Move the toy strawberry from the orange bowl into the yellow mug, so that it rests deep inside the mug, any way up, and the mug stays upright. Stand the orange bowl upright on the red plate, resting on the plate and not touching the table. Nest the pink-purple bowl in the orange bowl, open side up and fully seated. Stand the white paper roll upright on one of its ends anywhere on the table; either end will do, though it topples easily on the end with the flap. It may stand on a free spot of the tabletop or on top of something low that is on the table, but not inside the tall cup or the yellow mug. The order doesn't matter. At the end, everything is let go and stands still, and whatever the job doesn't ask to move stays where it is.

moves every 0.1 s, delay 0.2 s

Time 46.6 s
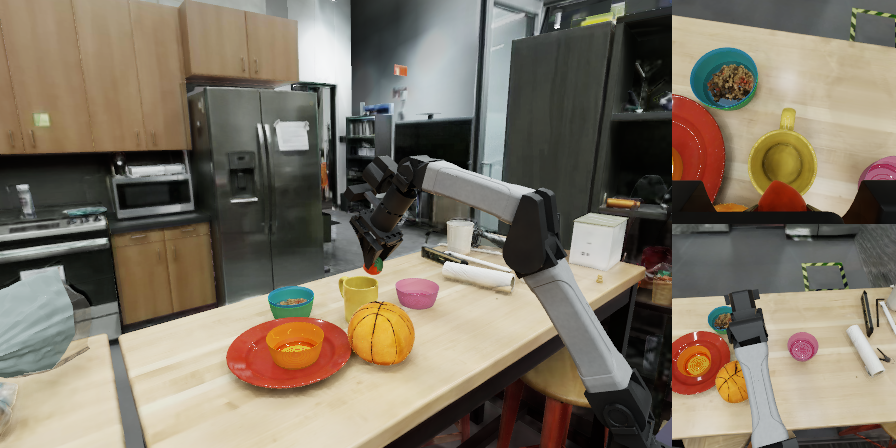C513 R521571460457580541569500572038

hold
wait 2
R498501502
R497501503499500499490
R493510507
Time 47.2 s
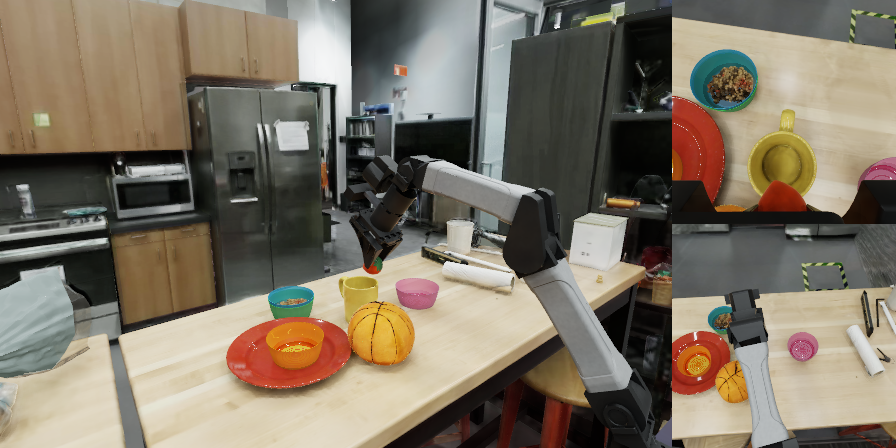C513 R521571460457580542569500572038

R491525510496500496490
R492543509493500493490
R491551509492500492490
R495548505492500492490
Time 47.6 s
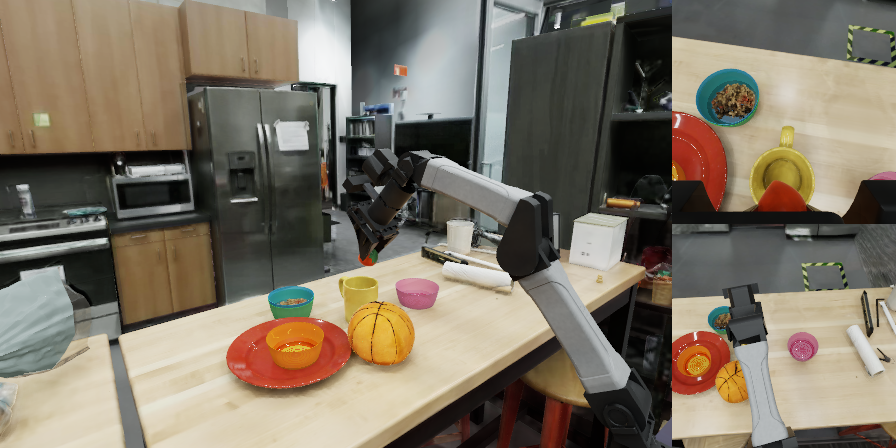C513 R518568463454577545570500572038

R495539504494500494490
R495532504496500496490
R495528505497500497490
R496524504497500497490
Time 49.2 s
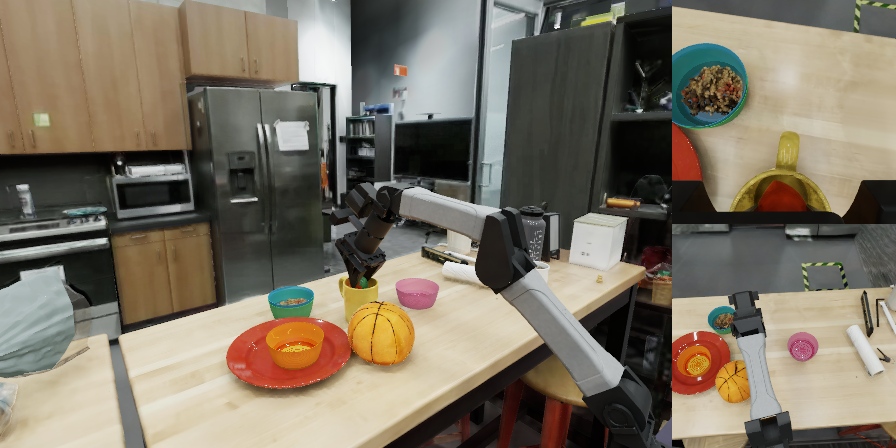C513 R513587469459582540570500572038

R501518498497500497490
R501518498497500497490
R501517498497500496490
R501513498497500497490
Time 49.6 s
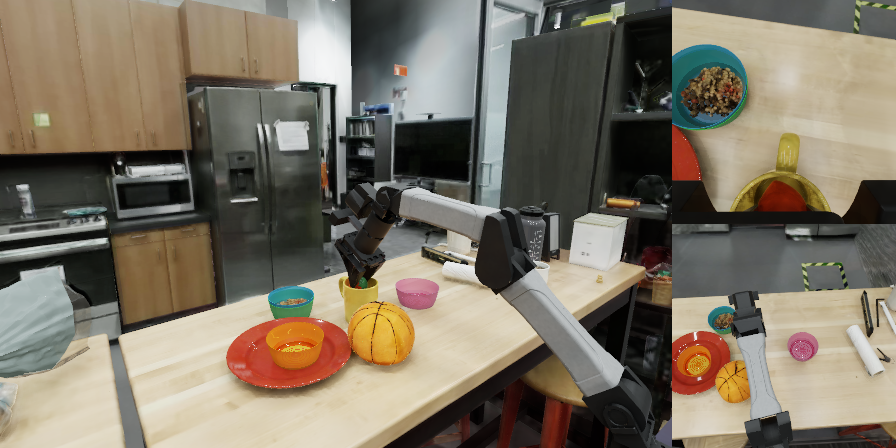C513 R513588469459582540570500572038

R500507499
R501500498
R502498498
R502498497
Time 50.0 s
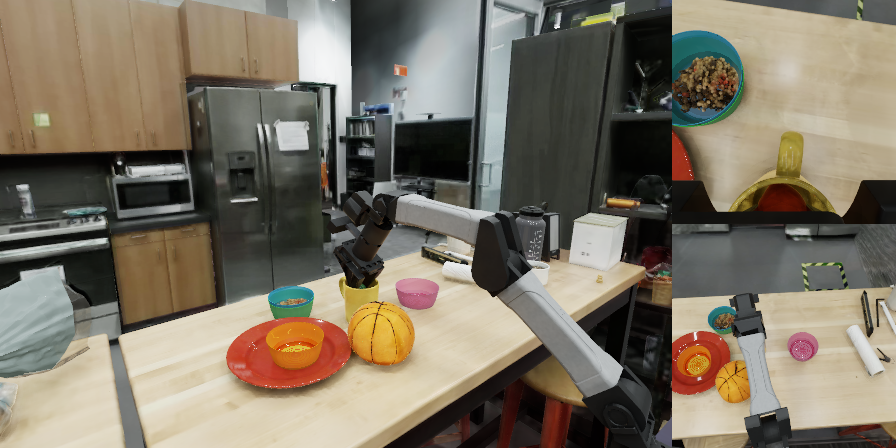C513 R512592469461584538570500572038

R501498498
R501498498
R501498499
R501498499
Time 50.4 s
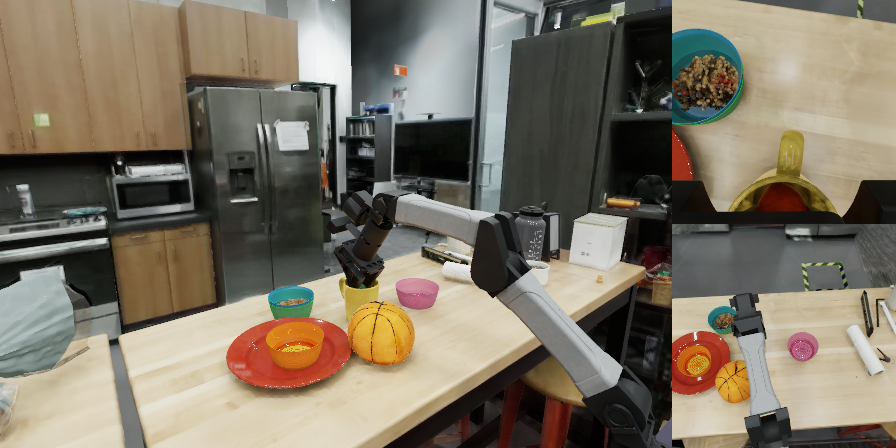C513 R513592469461584537570500572038

hold
hold
hold
R499499500501500501514
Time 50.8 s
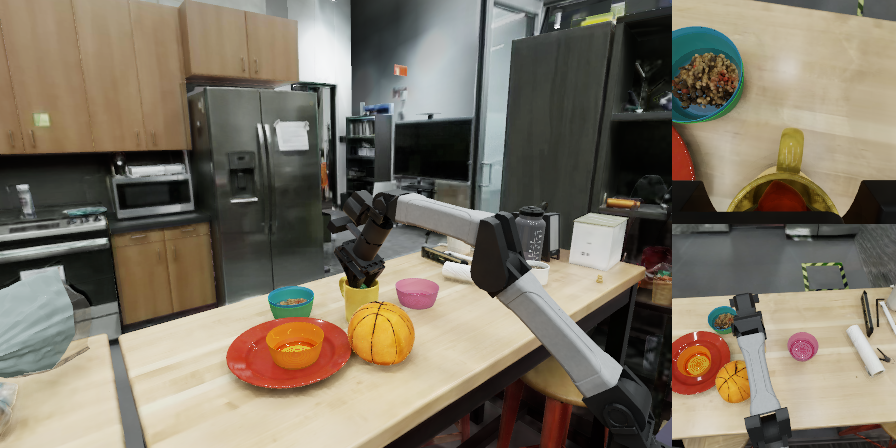C513 R513592468462585537570500572038

R499499500501500501512
R500499500501500501511
R500500500500500500506
R500500500500499500505
R500500500500499500505
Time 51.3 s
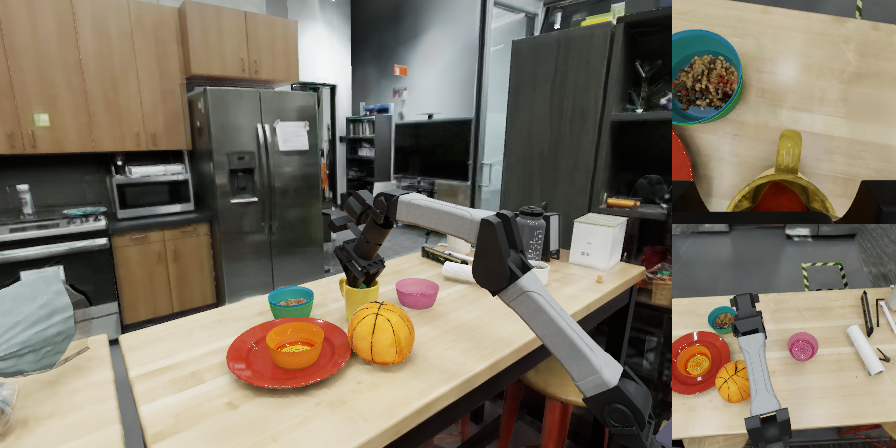C513 R513591469461584538570500572043

R500500500499500500505
R502493497500500501505
R504486495501500501505
R507477493502500502500
R510468491503500503500
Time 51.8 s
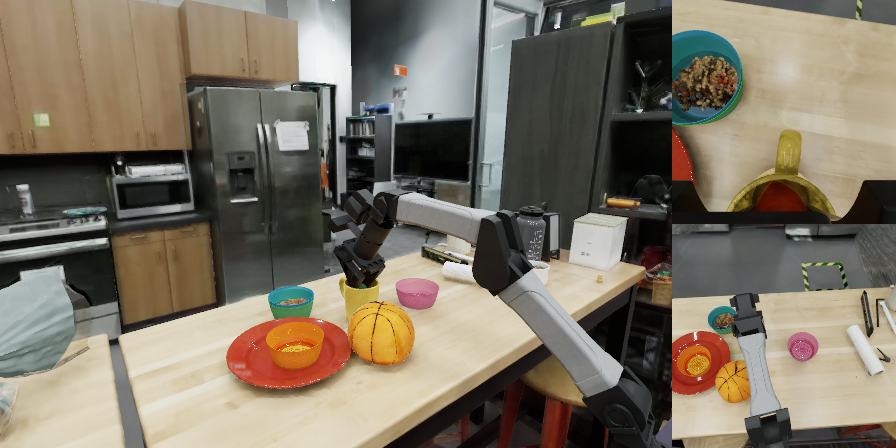C513 R513591469461584538570500572045

R514457489505500504500
R515448489507499504500
R528448494509498502500
R540452499510498500500
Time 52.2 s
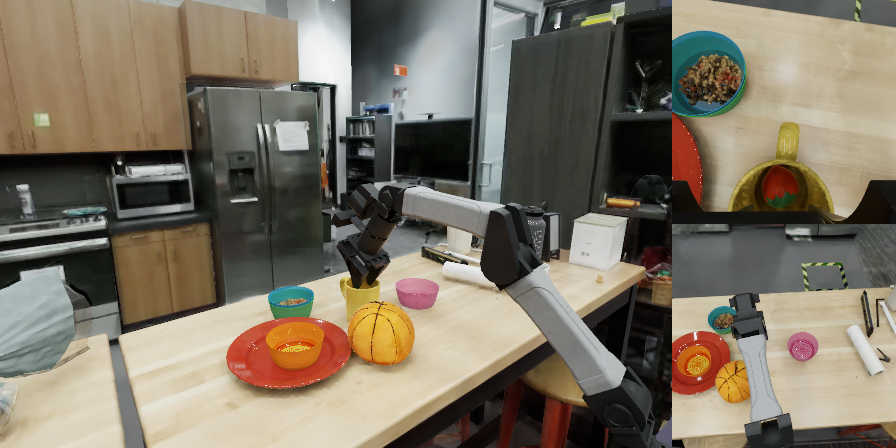C513 R516586466460583539570500572048

R550471503509498497485
R551485510510498496485
R546500513511498496493
R538508515512497497508
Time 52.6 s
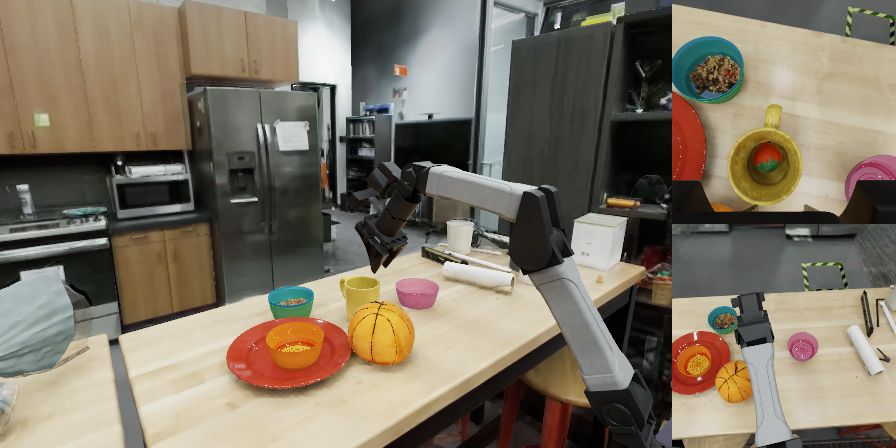C513 R528574463460581542568495573032

R523503514512497499500
R517498517513497501500
R513494518513498502500
R516495516512498502500
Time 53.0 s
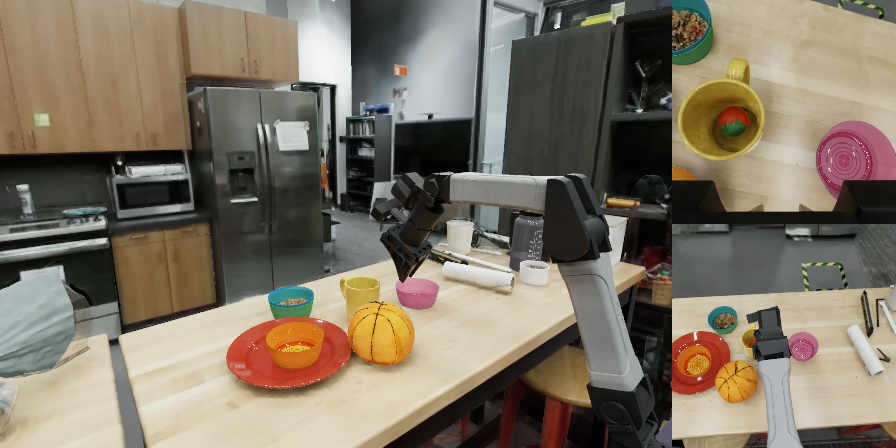C513 R541581463466583543567489574031

R514494514511499501500
R511493513510499501500
R508492512509499502500
R507492511508499502500
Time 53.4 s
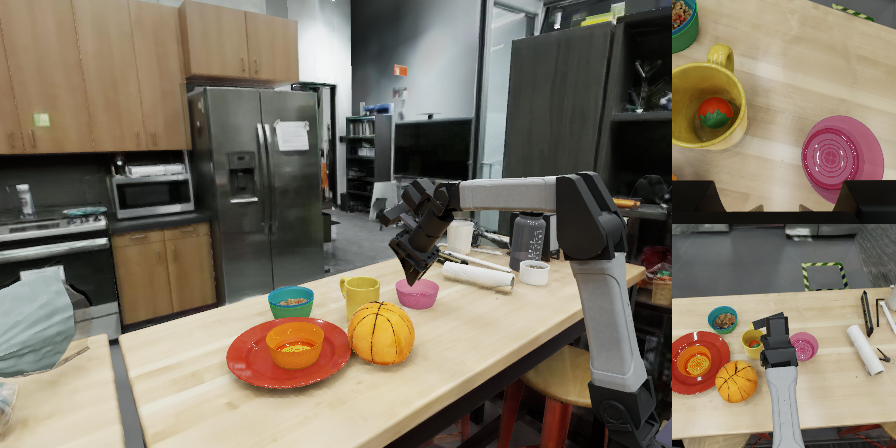C513 R547584465466581548565484574031

R508492510507500502500
R507492509507499502500
R507493508506499502500
R507493507506499501500
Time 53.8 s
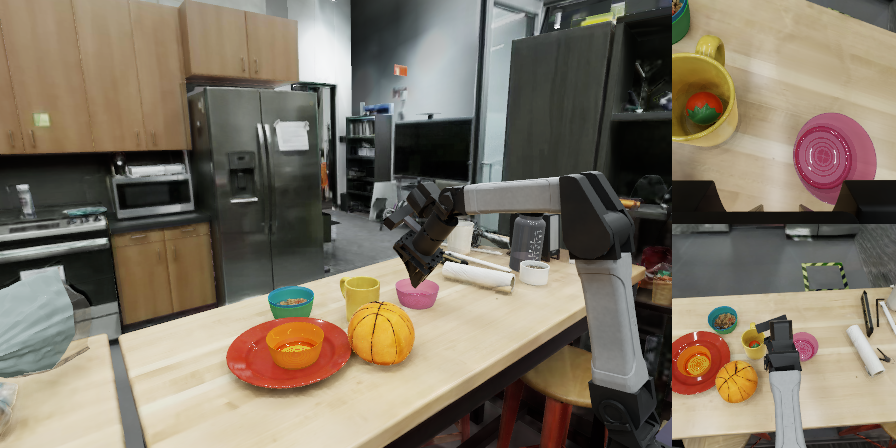C513 R550586466466580550565481574031

R504491507506500502500
R501490506505500502500
R499488506505499502500
R499488505505500502500
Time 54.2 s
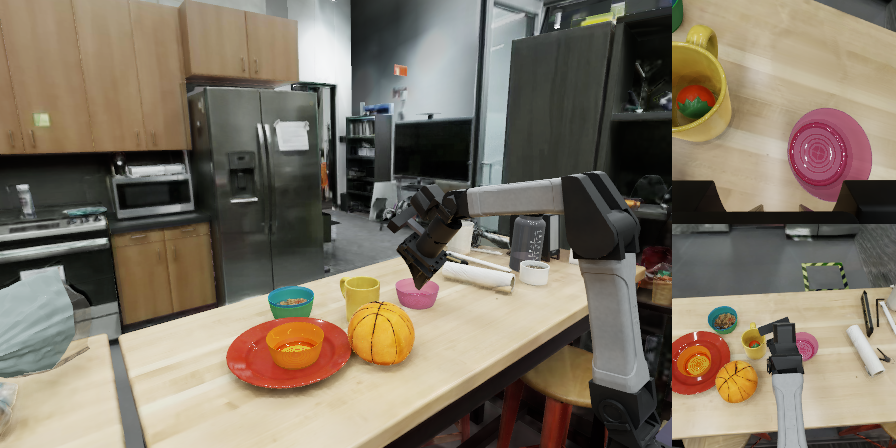C513 R552587467467579551564480574031

R500488505505500502500
R499488505505500503500
R500490505504500502500
R501494504
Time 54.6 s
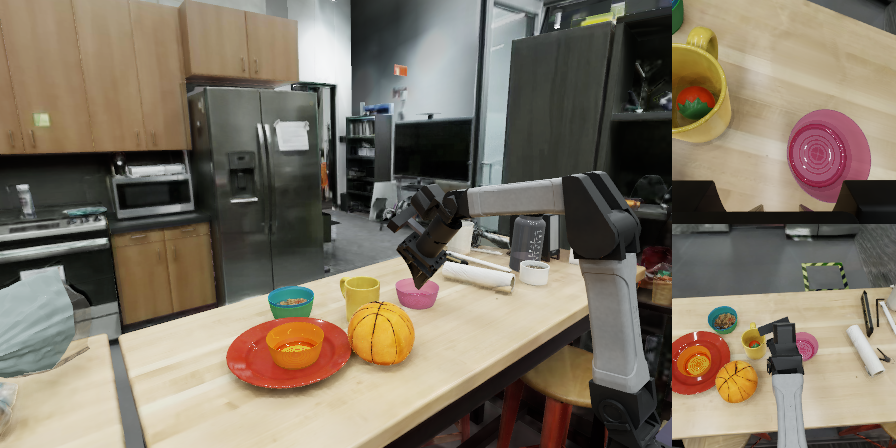C513 R551586467466579552564479574031

R501499502
hold
hold
hold
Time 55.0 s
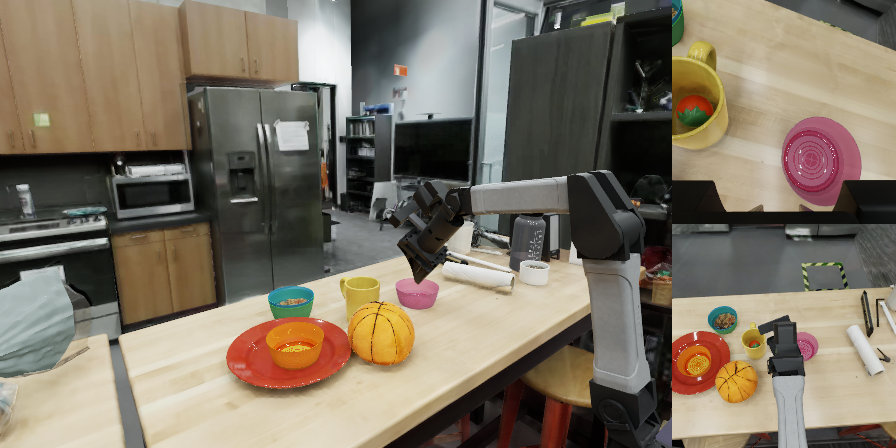C513 R551584468465576554564478573031

R497507507
R493514514
R489522521
R486528525
R487524522
R487518519
R488512518
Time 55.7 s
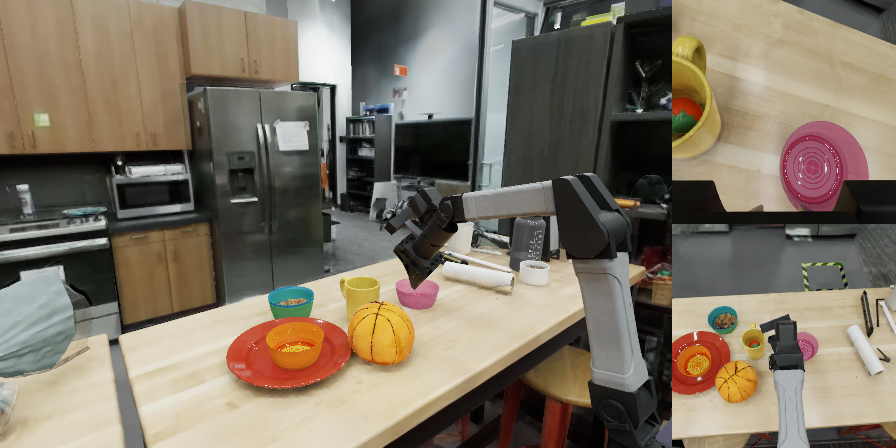C513 R550590473466577553564478573031

R487509518
R489509514
R491510512
R492510510
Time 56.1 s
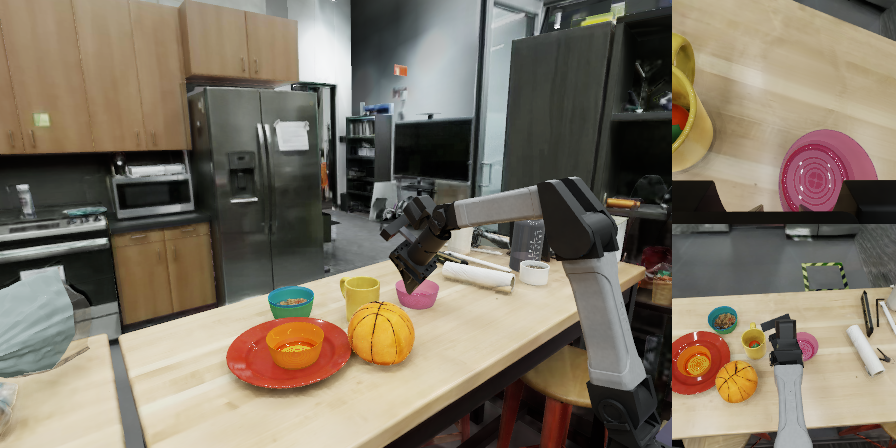C513 R548594476465577554564478573031

R492511510
R491512510
R491512509
R492511509
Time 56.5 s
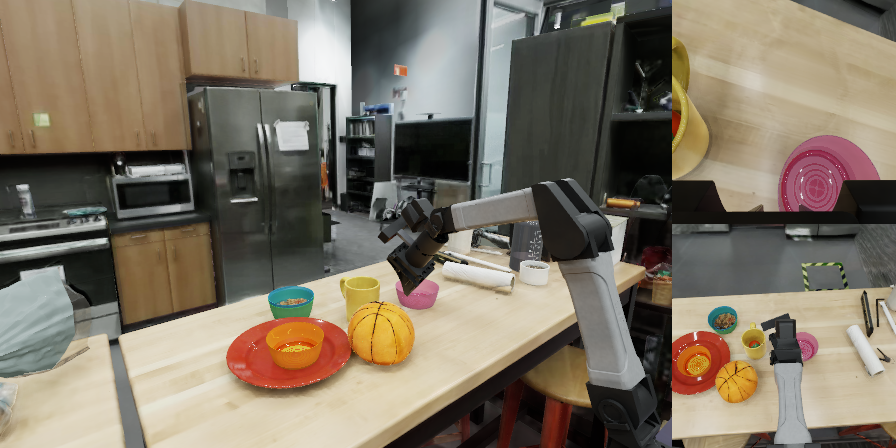C513 R547596478465576554564477573031

R493508507
R493505506
R494504506
R494505505
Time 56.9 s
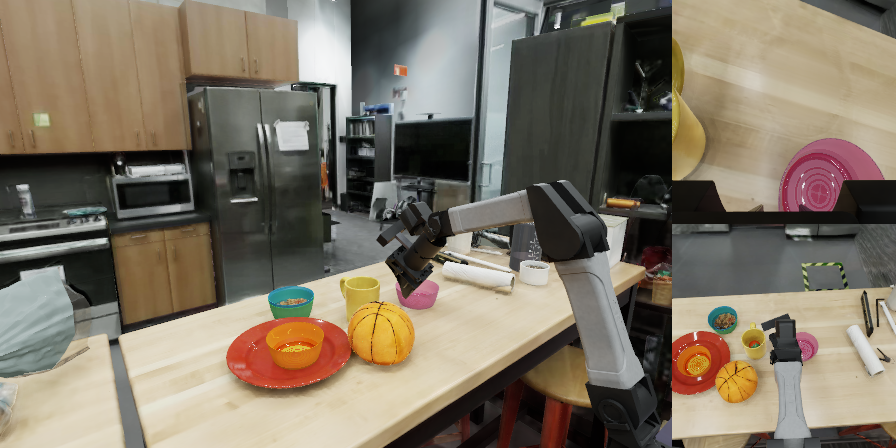C513 R546598479465577554564477573031

R494505505
R495505503
R497503501
hold
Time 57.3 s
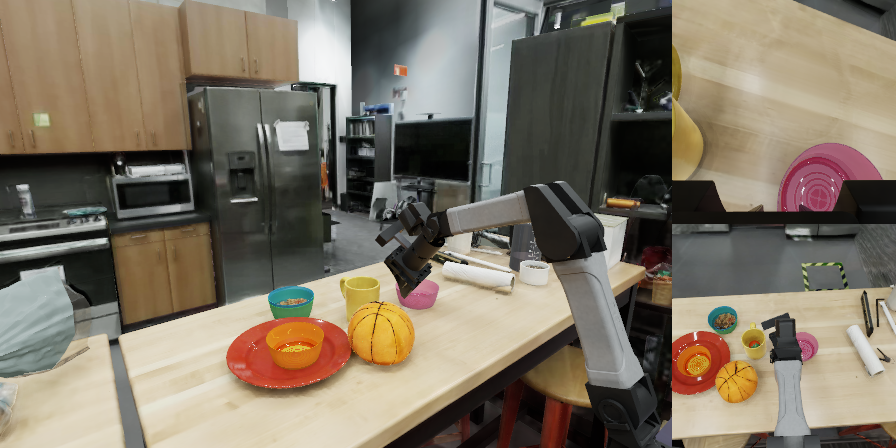C513 R545598480465576554564477573031

hold
hold
hold
hold
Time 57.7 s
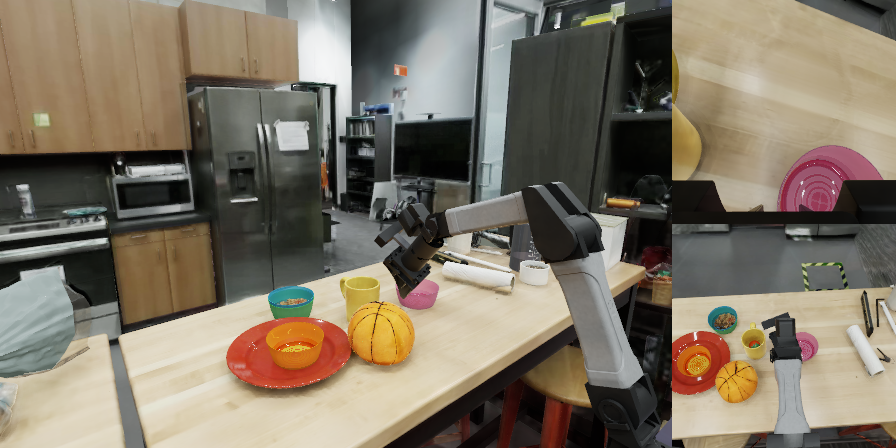C513 R545599480465576554564477573031

hold
R501501499500500500469
R500501499500500500469
R500501499500500500482
hold
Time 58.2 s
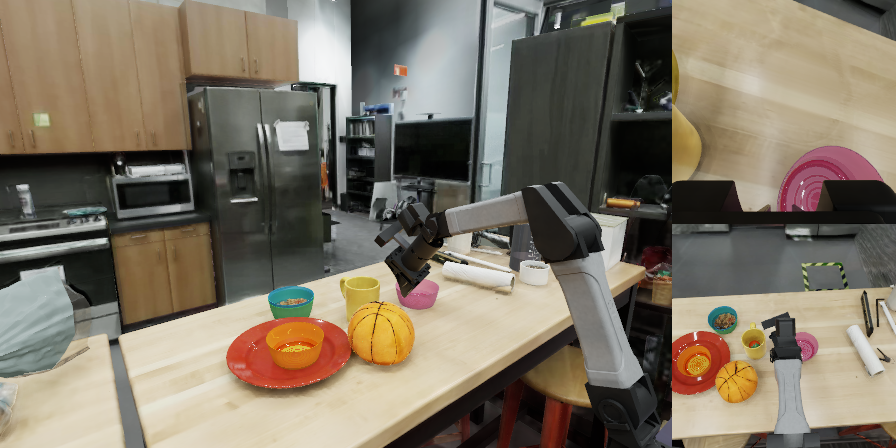C513 R545599480465576554564477573010

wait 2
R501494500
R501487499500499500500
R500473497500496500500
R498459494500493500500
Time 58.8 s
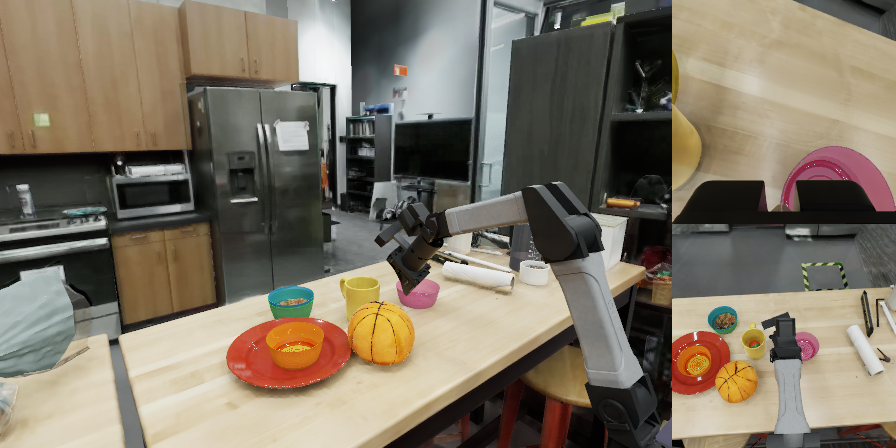C513 R545599480465576554564477573000

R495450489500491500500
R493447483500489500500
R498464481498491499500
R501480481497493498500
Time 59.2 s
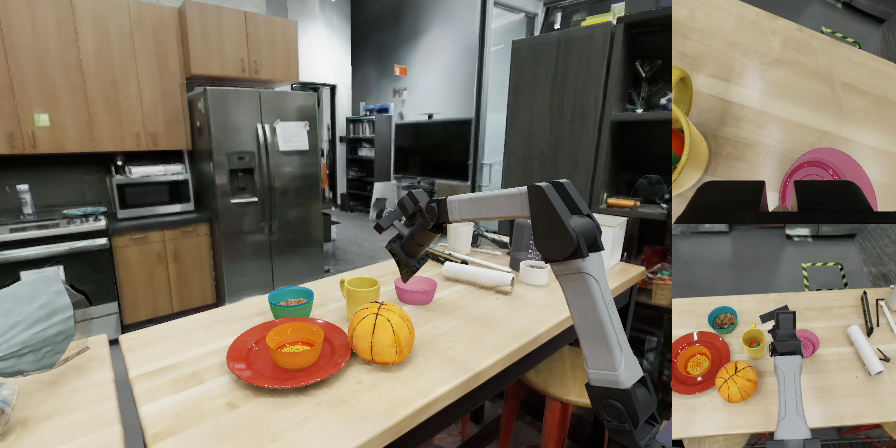C513 R543588481462575555562477575000

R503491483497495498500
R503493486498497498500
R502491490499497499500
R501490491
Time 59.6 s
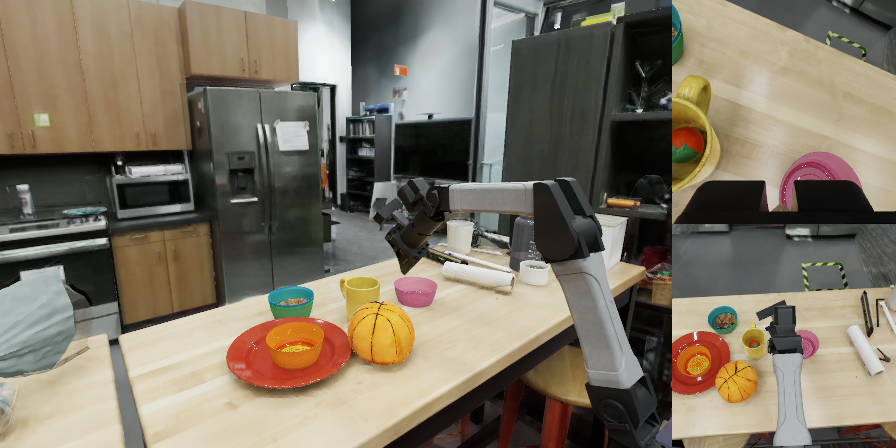C513 R543584479461576552558477578000

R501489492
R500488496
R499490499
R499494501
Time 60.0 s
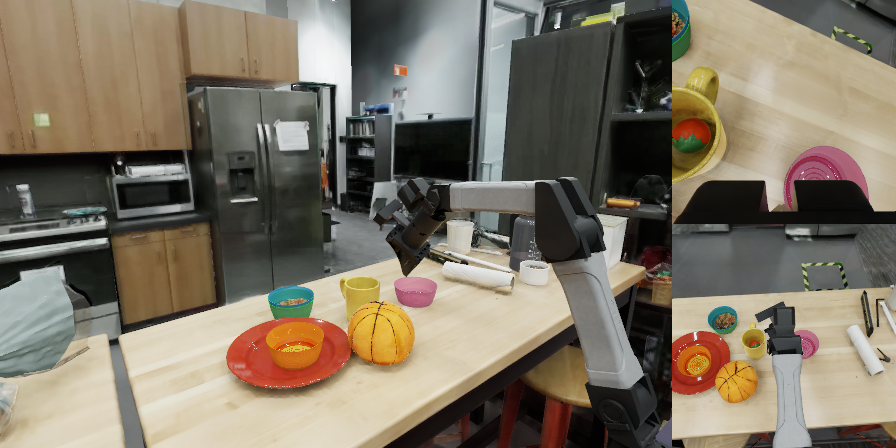C513 R543583477461578550556478579000

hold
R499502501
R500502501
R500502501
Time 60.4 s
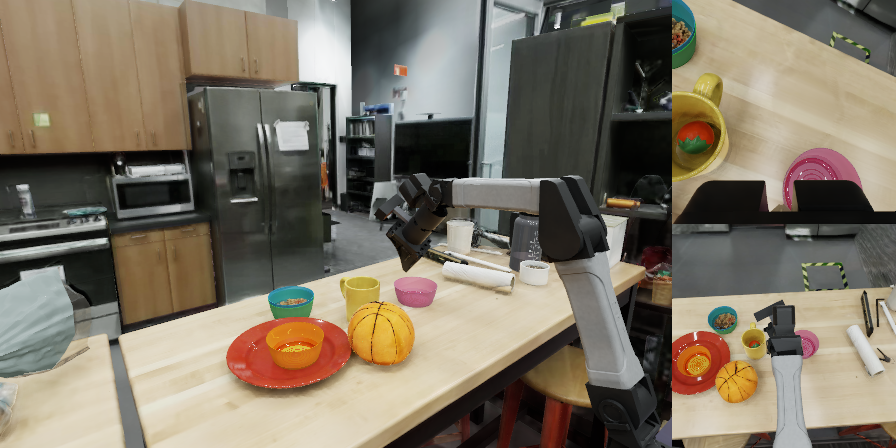C513 R543581476460576550556477580000

R500502501
R500502501
R500502501
R500502501
R500502501
R499502501
R500502501
R500502501
R500502501
R500502501
R500502501
R504503498500500500532
R509504496500501500532
R515506493500501500527
R518505489500500500505
R520499491
R515493496503500502500
